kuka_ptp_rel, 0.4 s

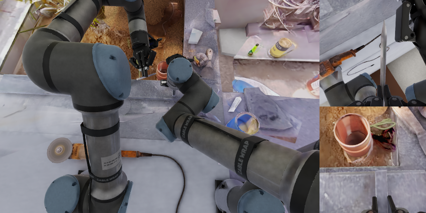R joints -40 -102 -124 -31 75 47, 486 -38 83, 34 0 -94, 2 -100 1, 17. L joints -92 -134 -59 -148 77 27, 461 93 212, -92 -20 -33, 1 -87 50, 6. Camera 101 -3 780, 36 4 -93, 7 -100 -2

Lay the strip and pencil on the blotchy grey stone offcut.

R: PTP_REL {A1 0.02, A2 0.57, A3 0.20, A4 -0.78, A5 0.00, A6 0.02}
R: GRIP(0.0)
L: PTP_REL {A1 0.01, A2 -0.17, A3 0.18, A4 -0.01, A5 0.01, A6 0.00}
L: GRIP(0.0)
